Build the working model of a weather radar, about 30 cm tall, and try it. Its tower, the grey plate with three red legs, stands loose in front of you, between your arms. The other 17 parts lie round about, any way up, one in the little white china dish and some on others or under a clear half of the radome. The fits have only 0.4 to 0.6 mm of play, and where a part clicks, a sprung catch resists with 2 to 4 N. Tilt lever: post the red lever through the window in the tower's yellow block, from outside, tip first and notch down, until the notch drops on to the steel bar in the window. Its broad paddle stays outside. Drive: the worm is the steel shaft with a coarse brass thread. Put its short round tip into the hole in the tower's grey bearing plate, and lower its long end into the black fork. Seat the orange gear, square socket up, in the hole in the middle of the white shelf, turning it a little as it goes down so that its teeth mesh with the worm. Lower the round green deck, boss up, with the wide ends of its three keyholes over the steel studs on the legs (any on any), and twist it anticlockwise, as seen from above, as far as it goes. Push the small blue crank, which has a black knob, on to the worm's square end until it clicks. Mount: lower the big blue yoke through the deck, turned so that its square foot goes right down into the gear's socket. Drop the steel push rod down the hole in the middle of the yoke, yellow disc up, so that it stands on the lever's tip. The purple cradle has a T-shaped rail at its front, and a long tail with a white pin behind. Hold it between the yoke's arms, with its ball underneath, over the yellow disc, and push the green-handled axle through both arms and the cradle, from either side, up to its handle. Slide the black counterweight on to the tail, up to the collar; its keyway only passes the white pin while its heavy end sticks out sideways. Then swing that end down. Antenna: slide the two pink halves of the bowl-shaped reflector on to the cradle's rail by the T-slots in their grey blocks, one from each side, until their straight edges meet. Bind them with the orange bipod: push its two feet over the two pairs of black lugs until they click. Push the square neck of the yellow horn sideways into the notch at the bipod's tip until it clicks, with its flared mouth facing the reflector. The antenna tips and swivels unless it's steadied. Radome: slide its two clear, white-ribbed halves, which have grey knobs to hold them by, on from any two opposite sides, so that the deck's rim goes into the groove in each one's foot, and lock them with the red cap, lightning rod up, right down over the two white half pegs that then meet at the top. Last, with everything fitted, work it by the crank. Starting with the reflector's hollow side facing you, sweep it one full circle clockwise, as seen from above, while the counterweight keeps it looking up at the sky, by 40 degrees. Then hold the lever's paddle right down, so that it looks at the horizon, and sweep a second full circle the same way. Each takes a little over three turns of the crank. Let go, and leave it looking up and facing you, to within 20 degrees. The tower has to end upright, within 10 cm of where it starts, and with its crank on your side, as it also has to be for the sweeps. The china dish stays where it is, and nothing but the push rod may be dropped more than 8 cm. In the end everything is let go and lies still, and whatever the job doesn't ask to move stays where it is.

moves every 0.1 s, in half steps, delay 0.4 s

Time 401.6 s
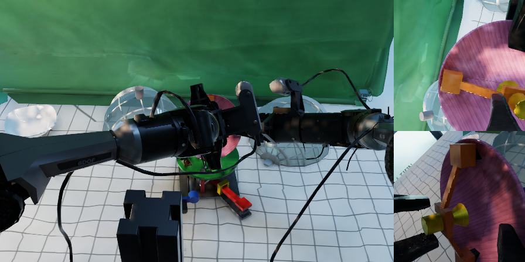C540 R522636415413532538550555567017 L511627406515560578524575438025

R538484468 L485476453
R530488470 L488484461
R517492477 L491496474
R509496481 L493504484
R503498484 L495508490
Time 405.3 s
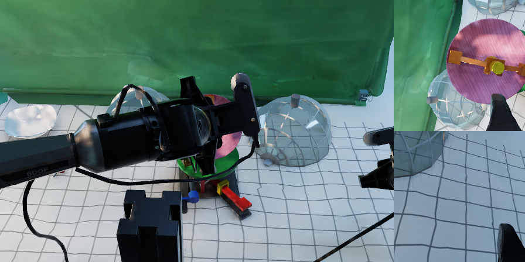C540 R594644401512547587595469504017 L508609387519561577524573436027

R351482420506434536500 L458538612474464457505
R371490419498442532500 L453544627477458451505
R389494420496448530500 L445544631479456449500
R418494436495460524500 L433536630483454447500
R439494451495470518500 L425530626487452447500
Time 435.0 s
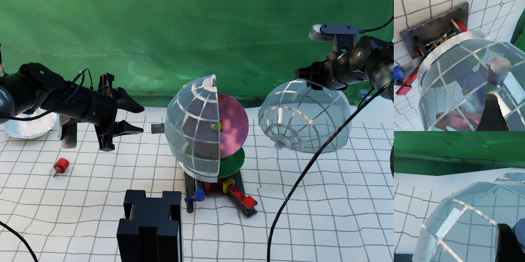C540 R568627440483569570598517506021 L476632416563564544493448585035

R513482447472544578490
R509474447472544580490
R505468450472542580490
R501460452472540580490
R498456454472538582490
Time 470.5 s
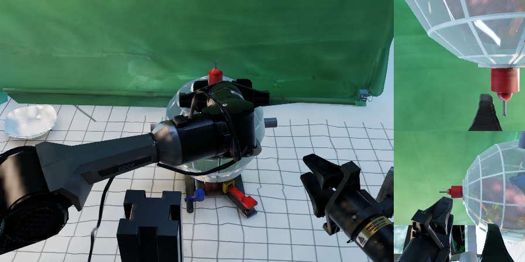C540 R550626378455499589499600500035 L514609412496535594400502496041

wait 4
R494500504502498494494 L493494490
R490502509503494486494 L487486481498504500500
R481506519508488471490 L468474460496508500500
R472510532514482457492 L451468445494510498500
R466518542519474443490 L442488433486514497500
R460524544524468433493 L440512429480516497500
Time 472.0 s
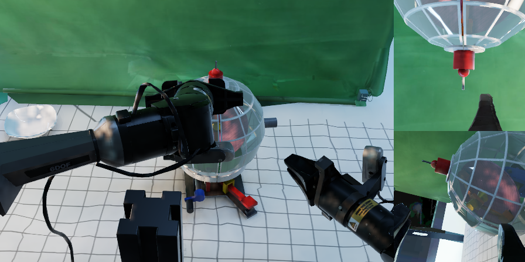C540 R542630385440508579535592517012 L501605398505545589400506502039

R476560533541454438500 L462644436451496481500
R480566529543452440500 L465632438453492479500
R481568527543450442500 L471622443457490478500
R485574521545448445500 L499604474467490482500
R489578519545448449500 L522592501475490483500
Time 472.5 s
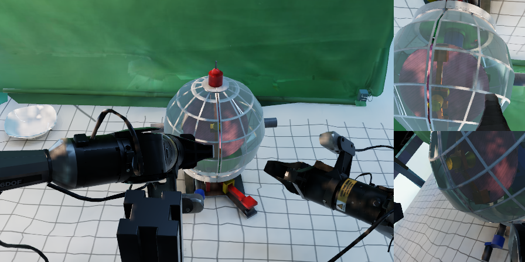C540 R536641392425522562561560552000 L493633385513570570401514504034

R495574514540452456500 L544578532485492489500
R497566512536456462500 L553572549490496495500
R498550508527466473500 L549552547496498496500
R500538508521476481500 L538536540
R500524506511486489500 L521522523
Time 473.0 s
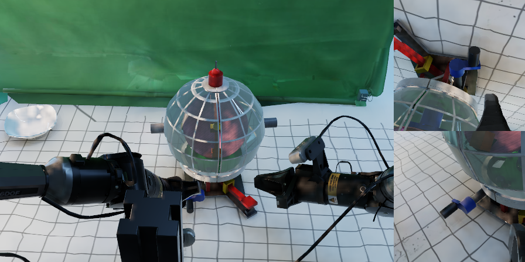C540 R532656395416536541550518585000 L492654381517582554403525493034

R502512508508494494500 L509512514
R500506508 L502506508
R500504508 L500506506
R500504508 L500504504
R502504508
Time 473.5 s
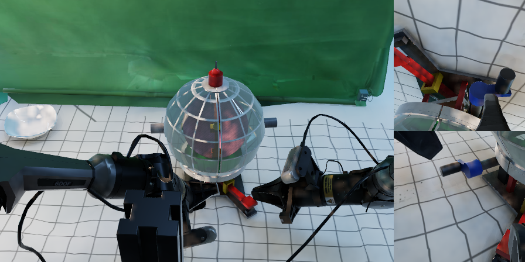C540 R532662395415542532536502593000 L499661387518583552404526492034

R500504506
R500504504
R500502504
hold
hold
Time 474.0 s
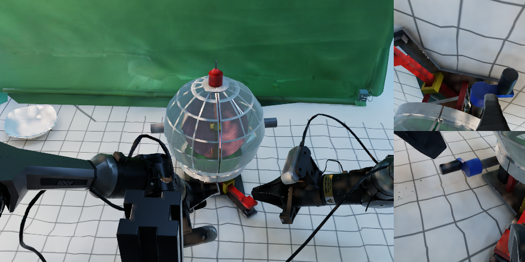C540 R532663396415542532535501594000 L499662388518583553404526492034

hold
hold
L500506502
L502510504
L505518510
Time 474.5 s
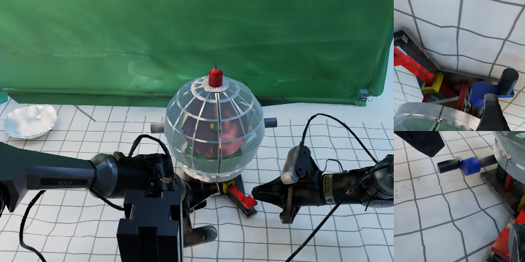C540 R533663396415542532535500594000 L499662388518583553404526492034

L505524514
L507528518
L509530522
L509526520
L509522518
L507514512
L507508510
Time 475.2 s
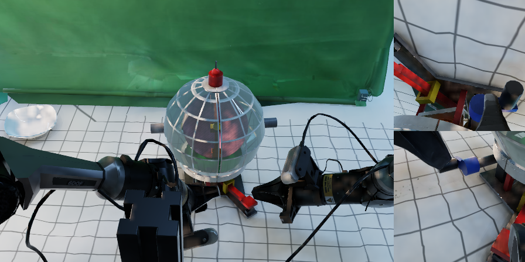C540 R533663396415542532536500593000 L500668391517583552404526491034

L504502506
L502500504
hold
hold
hold
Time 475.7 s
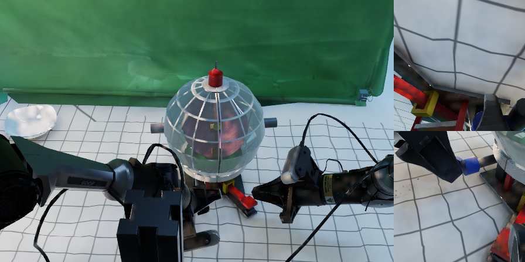C540 R533663396415542532536500593000 L501671393518583552404526491034

L502498500500500500475
L502498500500500500475
L500498500500502500487
hold
hold
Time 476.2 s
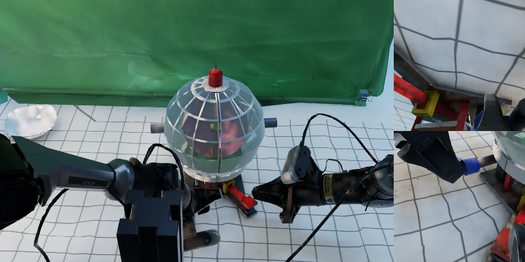C540 R533663396415542532536500593000 L501671393518583553404526492023

hold
L500500500500500500506
hold
hold
hold
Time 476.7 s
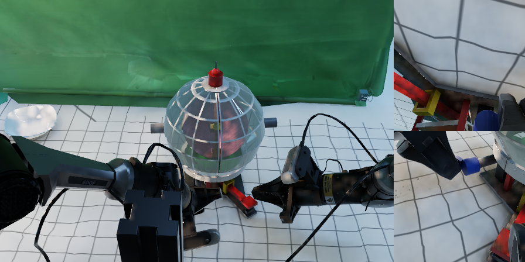C540 R533663396415542532536500593000 L501671393518583553404526492013

L498510498
L494520498
L510530497
L526536499
L538528500
L546518501
L544500502
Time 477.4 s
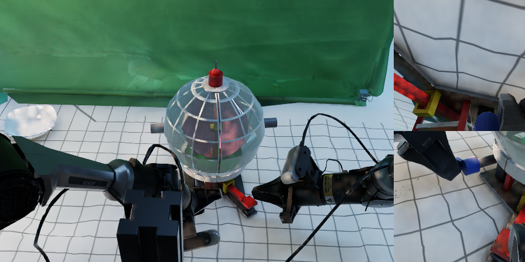C540 R533663396415542532536500593000 L502672394519583553404527492013

L542486500
L534474500
L532460498
L516452499
L504446500
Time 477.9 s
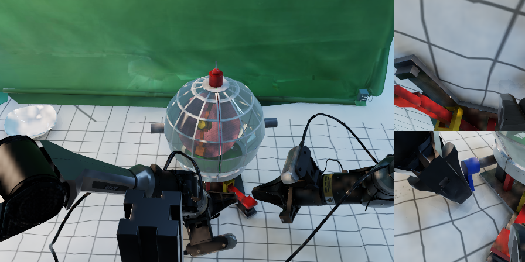C540 R533663396415542532536500593000 L510675394518583553404526491013

L488446499
L472446498
L460460496
L452476497
L450496497
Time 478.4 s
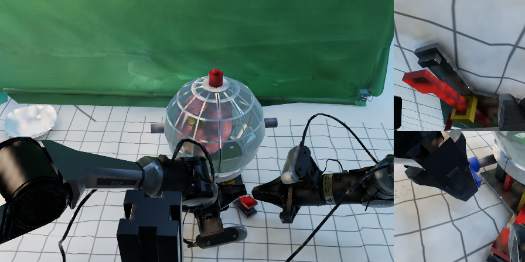C540 R533663396415542532536500593000 L512668394517584552404525491013

L450510497
L458526498
L462538500
L478546499
L490550499
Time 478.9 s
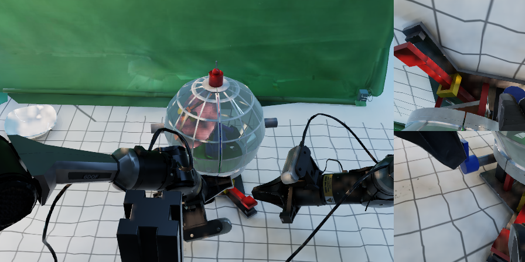C540 R533663396415542532536500593000 L504664393519583552404527493013

L508550500
L522550501
L534536502
L544524502
L544506502
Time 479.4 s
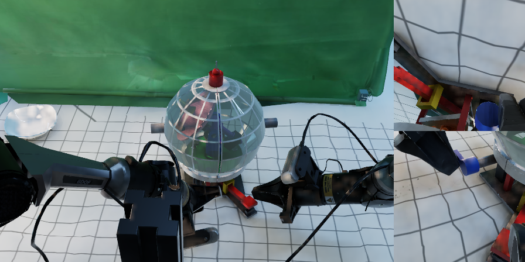C540 R533663396415542532536500593000 L501671393519583553404527492013

L544492502
L536478500
L534464500
L522454499
L510446497
